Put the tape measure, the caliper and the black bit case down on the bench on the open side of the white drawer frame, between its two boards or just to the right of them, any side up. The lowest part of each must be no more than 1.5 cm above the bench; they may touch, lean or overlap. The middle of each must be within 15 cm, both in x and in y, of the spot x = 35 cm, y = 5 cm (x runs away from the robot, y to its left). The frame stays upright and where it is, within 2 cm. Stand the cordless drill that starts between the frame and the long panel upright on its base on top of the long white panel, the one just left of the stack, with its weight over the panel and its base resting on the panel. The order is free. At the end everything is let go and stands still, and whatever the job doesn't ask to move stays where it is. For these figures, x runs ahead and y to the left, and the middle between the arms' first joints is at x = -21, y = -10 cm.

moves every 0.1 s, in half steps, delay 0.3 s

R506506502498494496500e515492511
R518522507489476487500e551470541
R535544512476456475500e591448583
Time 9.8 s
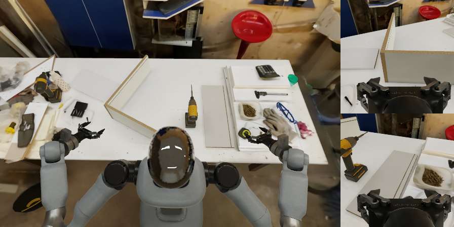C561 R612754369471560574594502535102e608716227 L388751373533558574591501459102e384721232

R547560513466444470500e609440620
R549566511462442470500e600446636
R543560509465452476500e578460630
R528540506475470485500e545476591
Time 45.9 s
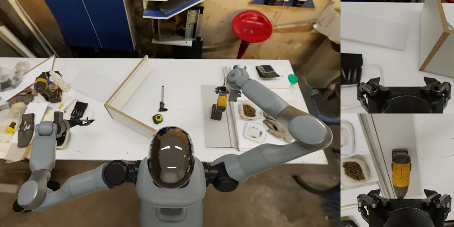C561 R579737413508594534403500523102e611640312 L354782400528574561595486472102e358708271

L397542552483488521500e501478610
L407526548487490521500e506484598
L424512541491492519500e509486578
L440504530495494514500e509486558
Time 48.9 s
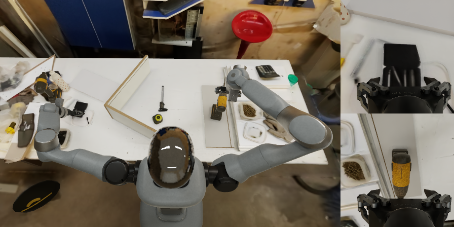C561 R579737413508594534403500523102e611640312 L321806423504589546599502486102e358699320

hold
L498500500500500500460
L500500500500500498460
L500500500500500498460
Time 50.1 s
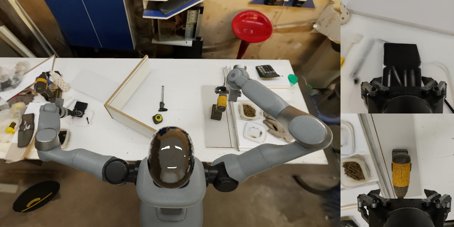C561 R579737413508594534403500523102e611640312 L321806423504589546599502486092e358699320

L601430582513514489490e502488504
L693350649527530484490e502476504
L655380617523524489490e502482504
L677344610527530488490e502478502
L696300595532534492490e500474494
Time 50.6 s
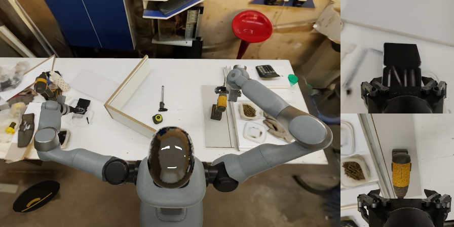C561 R579737413508594534403500523102e611640312 L332798432511586550598499481092e358698320

L663326584530528492490e502480500
L637356548524526499490e502482500
L585400517514516503490e500488494
L569414522514512499490e502490500
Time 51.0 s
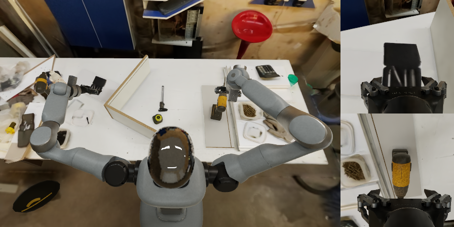C561 R579737413508594534403500523102e611640312 L368764454528573562592498461092e359694320

L522478507
L498504500
hold
L502496502
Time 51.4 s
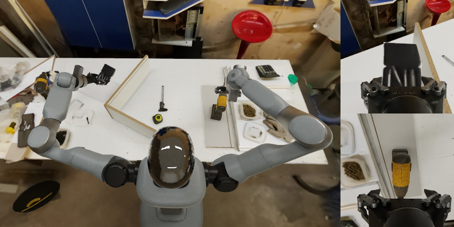C561 R579737413508594534403500523102e611640312 L383747458534568565587502452092e359691320

L500496502
L500496502
L500496502
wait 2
L541494510500506500490e505494512
L640488522502516500490e514482537
L759490517502530500490e528468564
L826504483500540500490e539462578
L705512472498526502490e525478547
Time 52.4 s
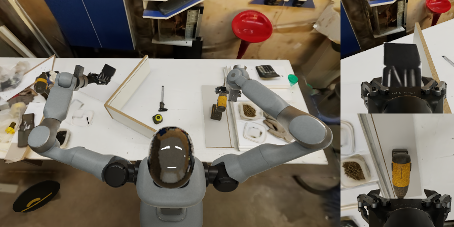C561 R579737413508594534403500523102e611640312 L388747460535567565587502451092e360690322

L660522456494522502490e522484539
L618520465496512502490e520488533
L598512468496514500490e515490523
L521504489
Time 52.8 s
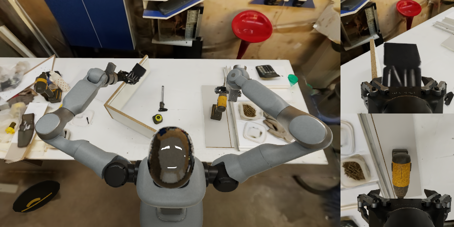C561 R579737413508594534403500523102e611640312 L435746459547567558576502435092e365685333

L496502500
hold
hold
L498536496496498504490e504502508
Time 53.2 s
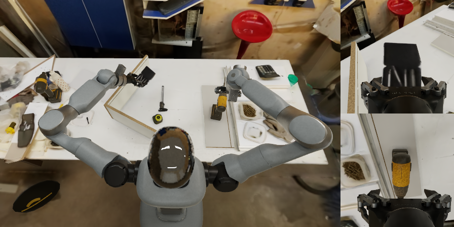C561 R579737413508594534403500523102e611640312 L449748455550568554572501431092e367684337

L489620487485492511490e516504527
L480716459469486522490e529508548
L460766430462482530490e538514560
L449740417466484530490e535518554
L460660432477490521490e524514537
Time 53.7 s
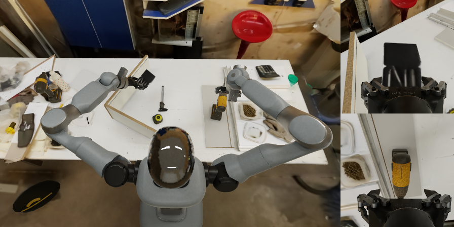C561 R579737413508594534403500523102e611640312 L447762454544574551575501434092e369684340

L482566467491496511490e511506515
L500512494
L504500500
hold
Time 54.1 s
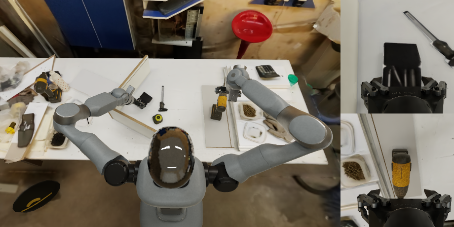C561 R579737413508594534403500523102e611640312 L439802441526589539581502442092e375687349

hold
L502504500
L502508500
L500512500
L498510500e515480513
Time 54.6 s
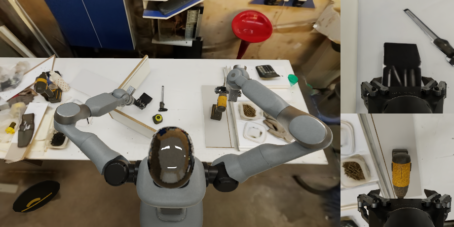C561 R579737413508594534403500523102e611640312 L439803440525589539581502442092e375687349

L498510500e519476515
L496510502
L496512500
L498512500
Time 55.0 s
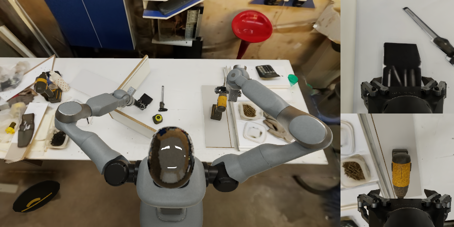C561 R579737413508594534403500523102e611640312 L440804440525589538581502442092e377686351

L498508500e513486511
L498504500e513484509
L496502500
hold
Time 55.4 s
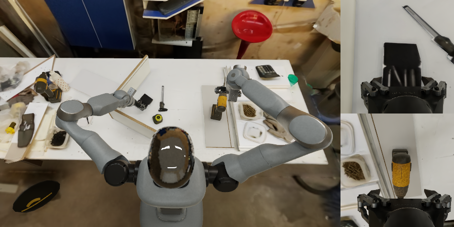C561 R579737413508594534403500523102e611640312 L440806440525589538581502442092e378685352

hold
hold
L498500500500500500514
L498500500500500500511
L498500500500500500510
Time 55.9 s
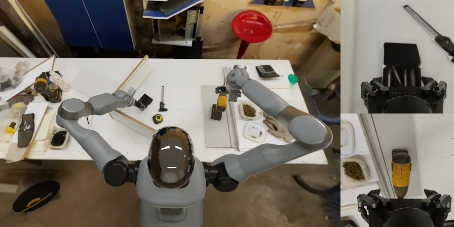C561 R579737413508594534403500523102e611640312 L440806440525589539581502442092e380683353

hold
hold
hold
hold
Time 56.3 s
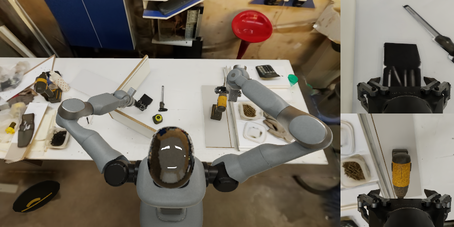C561 R579737413508594534403500523102e611640312 L439806440525589538581502442101e379682353

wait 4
L492470494e489486483
L475406479e465458442
L472358462e447446409
L488378461e455462419
L502446472e480486461
L505492486
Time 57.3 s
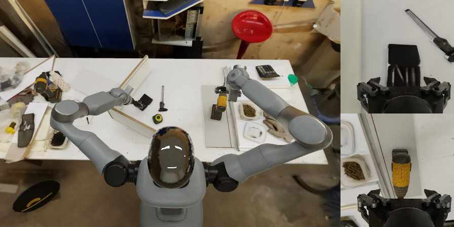C561 R579737413508594534403500523102e611640312 L435795438524589539582503442101e376679347

L502504494
hold
hold
hold
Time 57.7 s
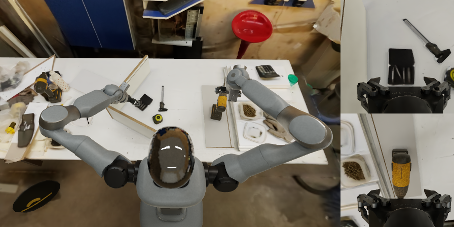C561 R579737413508594534403500523102e611640312 L434783434525589539581502442101e371674338

hold
hold
hold
hold
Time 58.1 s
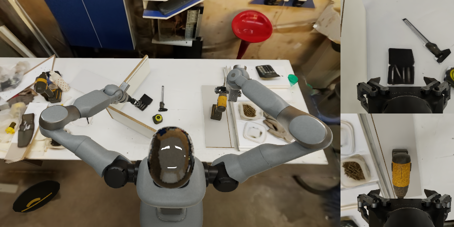C561 R579737413508594534403500523102e611640312 L434783434525589539581502442101e371674338

hold
hold
hold
hold
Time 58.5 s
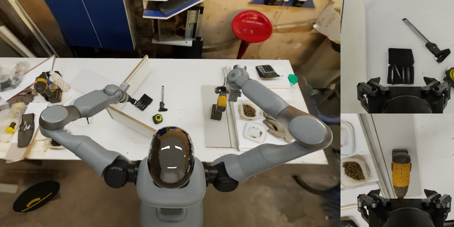C561 R579737413508594534403500523102e611640312 L434783434525589539581502442101e371674338

hold
hold
hold
hold
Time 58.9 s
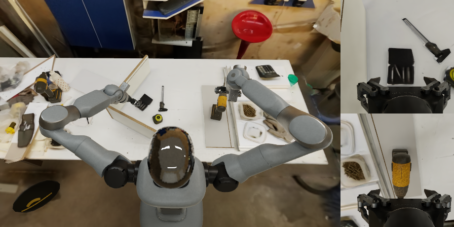C561 R579737413508594534403500523102e611640312 L434784434525589539581502442101e371674338

done
